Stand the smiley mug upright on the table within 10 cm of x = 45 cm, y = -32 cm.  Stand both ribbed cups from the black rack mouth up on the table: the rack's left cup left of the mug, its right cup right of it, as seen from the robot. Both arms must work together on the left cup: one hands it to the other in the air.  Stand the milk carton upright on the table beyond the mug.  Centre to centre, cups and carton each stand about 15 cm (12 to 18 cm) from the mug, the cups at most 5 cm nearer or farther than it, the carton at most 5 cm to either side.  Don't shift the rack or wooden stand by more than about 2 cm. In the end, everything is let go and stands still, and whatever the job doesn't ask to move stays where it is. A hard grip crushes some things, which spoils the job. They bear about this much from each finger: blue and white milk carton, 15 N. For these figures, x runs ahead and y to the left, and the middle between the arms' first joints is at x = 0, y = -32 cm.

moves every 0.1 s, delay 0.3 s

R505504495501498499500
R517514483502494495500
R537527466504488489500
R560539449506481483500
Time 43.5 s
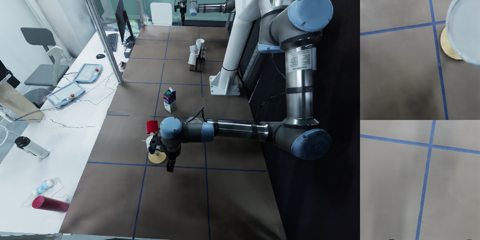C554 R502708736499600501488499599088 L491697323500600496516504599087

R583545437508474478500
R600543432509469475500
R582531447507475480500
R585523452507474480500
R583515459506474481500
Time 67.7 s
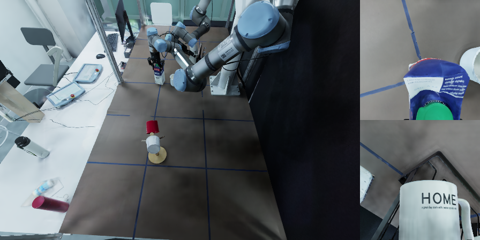C554 R531724601574565517451535580088 L449713530500600500596500471059

R506504501501500500460 L500510498500500500521
R504502501501500500460 L500509498500500500521
R503500500501500500460 L500506497500500500521
R502499501 L500505497500499500521
R500496501500500500460 L500500497499499500514
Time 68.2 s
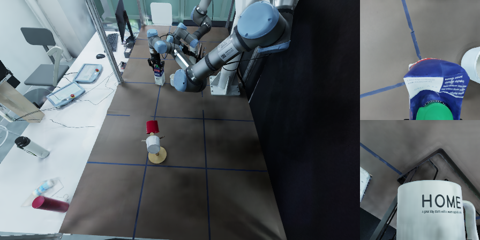C554 R534726601574565517451535580088 L449716530500600500596500471059

R498493501500500500460 L500496497
R495484503500500500460 L500485498
R492475504 L500475498
R492461508 L500458500
R492451511 L500445501501500500500
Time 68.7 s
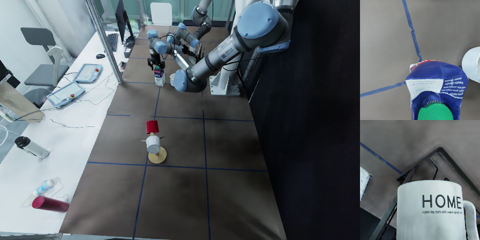C554 R534725601574565517451535580078 L449716530500600500596500472080

R494446514 L512440503505496497460
R495446515 L522439505510493494460
R496449515 L535442508514488490460
R496452515 L545446509518485487490
R496455509496499503490 L551451509519483486462
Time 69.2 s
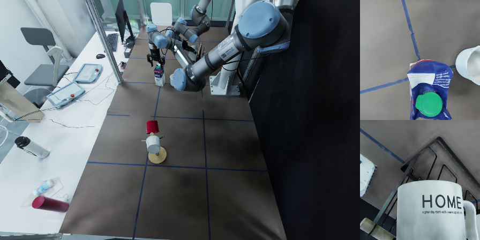C554 R531712604574565517451535580078 L451703530501600502596499473081

R497458503493497506490 L554452510520482485477
R498460493488495512490 L554454510520482485492
R499462485484493516490 L554455510520482485494
R499462479482492520490 L553456510520483485500
R500463476480491522490 L553456510520483485500
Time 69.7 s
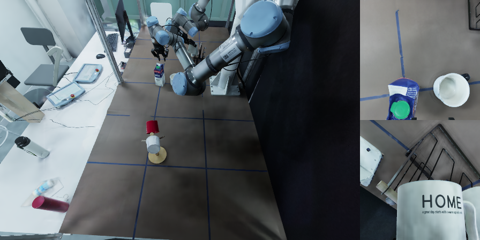C554 R530698607572568516449536578078 L465688534513597522599490488038

R500463474479491522490 L553456510520483485500
R501463473478491523490 L553456510520483485500
R501462472478490523490 L553456509520483485500
R501462472478490523490 L553456509520483485500
R501462472478490523490 L554457509520483485500
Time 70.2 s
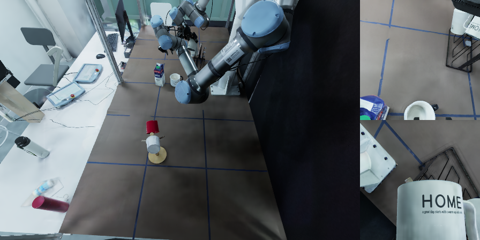C554 R530689601557582507436538567078 L480676538520588543597477502034

R501462472478490523490 L554457510520483485500
R501462471478491523490 L554457510520483485500
R501462471478491523490 L554457510520483485500
R502461471478491523490 L553457510520483485500
R502461471478490523490 L553456510520483484500
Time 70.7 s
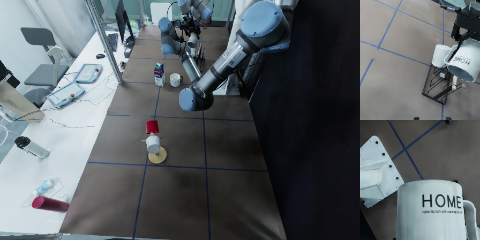C554 R530676591533594490419534549078 L497662542522572566590460514034

R502461471478490523490 L553456510521483484500
R502461471478490523490 L553456510521483484500
R502461471478490523490 L553456510521483485500
R502461471477490523490 L552456510521483485500
R502460471477490523490 L552455509520483485500
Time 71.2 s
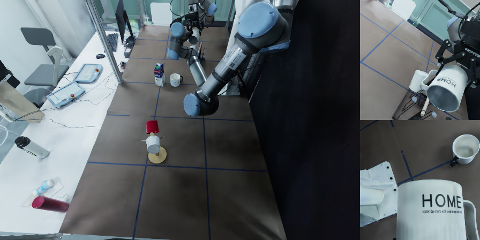C554 R530666583514595472409524535078 L511650545519555581581444519034

R502460471477490523490 L551455509520483485500
R502465474480492520490 L545460507518485487500
R502469478483493517490 L538466506515487489500
R502479485489495512490 L526476503511491492500
R502486491493497507490 L516485502507494495500
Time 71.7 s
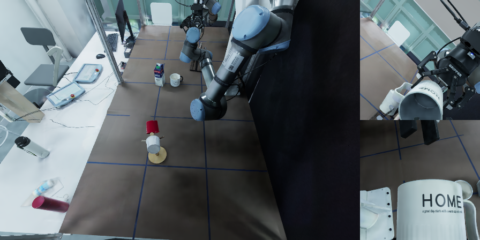C554 R530655574496587451402507521078 L527637549510534594568429518034

R501492495496498504490 L509491500504497497500
R501496498498499502490 L504495500
R501498499 L502497499
hold
hold
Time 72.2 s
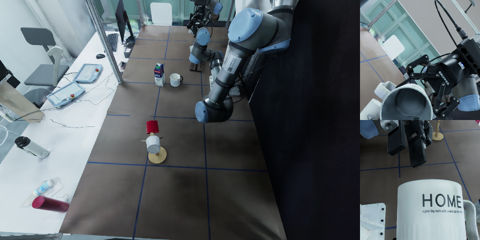C554 R530648570488579440401497516078 L535630550503522597560422516034

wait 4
L500502506499499501500
L501504511498498501500
L502505517497498501500
L503505520497498501500
L503505522497498501500
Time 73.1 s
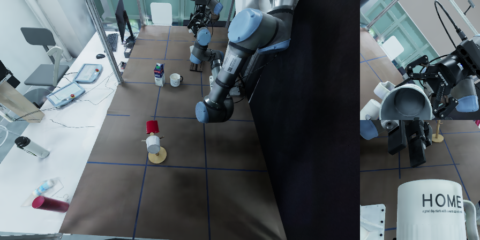C554 R530648570488579440401497516078 L535630550503522597560422516034

L503505523497497501500
L502506523498498501500
L501506524
L501506524
L500507524
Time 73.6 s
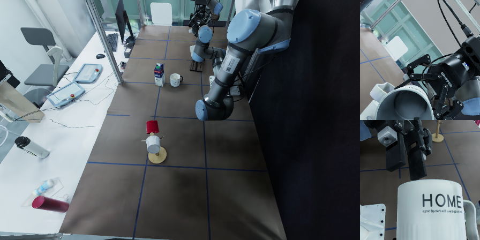C554 R530648570488579440401497516078 L536632556500525597560423520034

L500506521
L500505517
L500504513
L500503509
L500502506500500500465
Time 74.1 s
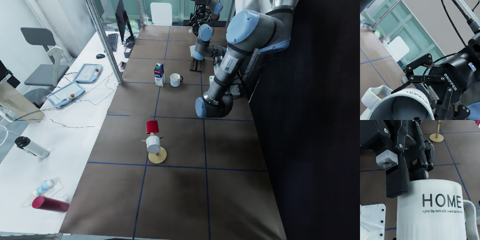C554 R530648570488579440401497516078 L536633563499526597560423521034

L500502505500500500465
L500501503500500500465
L500501502
R500500500500500500514 L500500501500500500474
R500499500500500500510 L500499500500500500488
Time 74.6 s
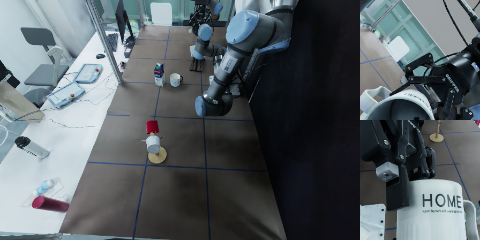C554 R530648570488579440401497516078 L536634565499526597560423521030

R500489500500500500510 L499494494500500500494
R500479500500500500510 L498489489500500500494
R500461500500500500510 L496479479500500500494
R501447500 L494470471
R501436500 L493464465
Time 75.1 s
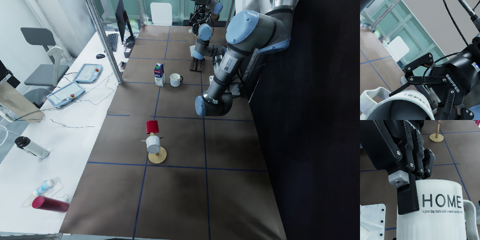C554 R530647570488579440401497516088 L536634565499526597561423521005

R501429500 L492461461
R502445501 L494469469
R502461501 L496478477
R502478501 L498488486
R502489501 L499494492
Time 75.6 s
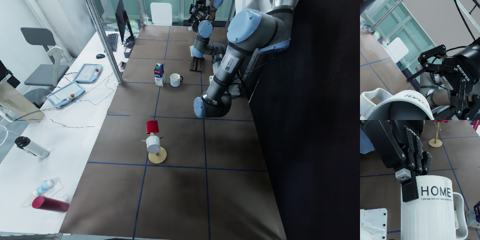C554 R530630570488579440401497516088 L534624556499525597561423521005

R501495500 L499497495
R501498500 L500498497
L500499498
hold
hold
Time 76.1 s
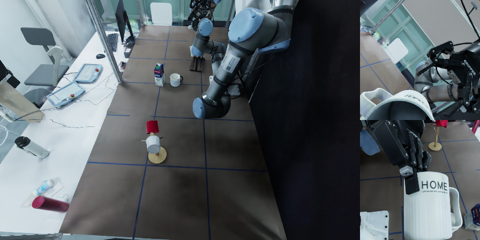C554 R530625570488579440401497516088 L534621553499525597561423521005

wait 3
L497506501498499501495
L489521502493498503495
L478545503486497506495
L465574501477496509495
L452604495468496512495
L442629484460497515495
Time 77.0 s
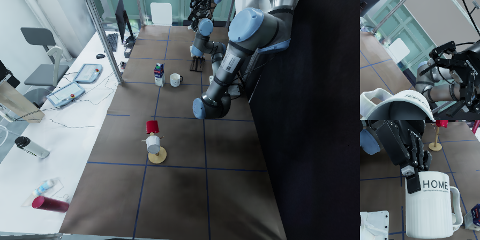C554 R530625570488579440401497516088 L533623553498527596561424523005

L453607484467498512495
L450619470462500512495
L449628455458502511495
L459603460466502508495
L458614445461504507495
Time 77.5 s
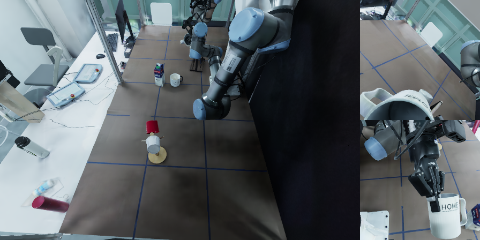C554 R530625570488579440401497516088 L520652551490555583568443546005

L460617431458506506495
L469593442466506504495
L471595430463507502495
L475590424464508500495
L478586419464509498495
